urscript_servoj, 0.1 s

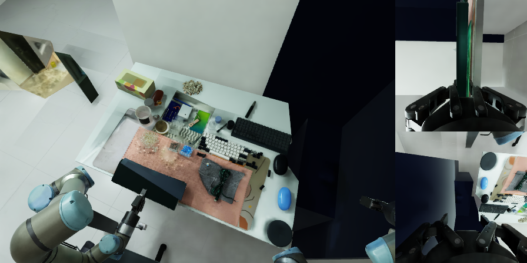R joints 44 -128 110 -95 -72 -42, 367 -652 441, 48 -3 -88, 0 100 -4, 88. L joints -34 -52 133 -81 -31 -270, 201 237 34, 100 -5 0, 0 0 -100, 33. Camera -6 -126 1307, 44 15 -88, 33 -94 0
servoj([0.7726, -2.2358, 1.9274, -1.6652, -1.2495, -0.7274]) # right
rq_move(0) # right
servoj([-0.5908, -0.9070, 2.3178, -1.4065, -0.5395, -4.7085]) # left
rq_move(158) # left

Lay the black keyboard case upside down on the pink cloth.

servoj([-0.5907, -0.8973, 2.3155, -1.4130, -0.5397, -4.7079]) # left
rq_move(254) # left
